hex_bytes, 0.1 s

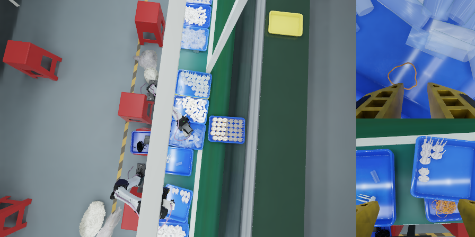R -77 1148 -437, 48 87 -6, -13 0 -99, 94. L 50 1402 75, 8 99 -14, -89 1 -46, 28. Camera 1453, 0 99 11, 100 0 0

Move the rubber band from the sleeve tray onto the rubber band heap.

8008008008008008000007FE7FE8237F580483AB2F
